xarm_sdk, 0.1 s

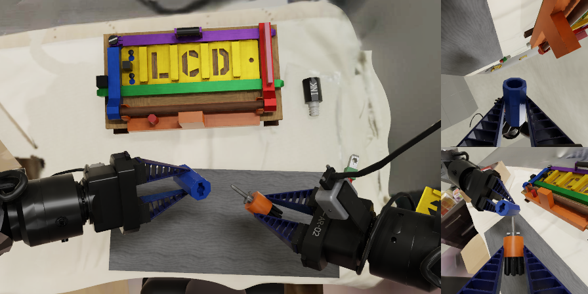R 272 -79 163, 24 84 -49, 78 -46 -41, 30. L 310 42 132, 23 -89 -40, 91 5 41, 32. Camera 304 1 749, 10 -3 -100, 0 -100 3
right.set_servo_cartesian([271.5, -78.9, 163.2, -139.6, -50.4, 26.1])
right.set_gripper_position(245)
left.set_servo_cartesian([310.1, 42.0, 132.0, 134.1, 55.3, 52.7])
left.set_gripper_position(265)

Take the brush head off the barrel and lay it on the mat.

right.set_servo_cartesian([271.1, -92.6, 135.3, -150.6, -50.1, 32.5])
right.set_gripper_position(0)
left.set_servo_cartesian([310.2, 42.0, 132.2, 134.1, 55.3, 52.7])
left.set_gripper_position(0)
